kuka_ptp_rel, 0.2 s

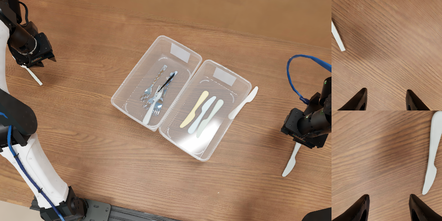R joints -13 108 91 -75 0 9, 344 -334 120, -3 0 -100, -37 -93 1, 42. L joints 27 132 131 -81 2 -13, 428 460 127, 10 2 -100, 63 -78 5, 40. Camera 148 2 748, 29 6 -95, 20 -98 0

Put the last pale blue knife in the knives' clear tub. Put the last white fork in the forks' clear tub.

R: PTP_REL {A1 -2.67, A2 0.90, A3 -0.84, A4 1.97, A5 0.19, A6 -3.02}
R: GRIP(41.9)
L: PTP_REL {A1 2.36, A2 2.27, A3 2.17, A4 0.92, A5 -0.03, A6 -1.47}
L: GRIP(42.3)
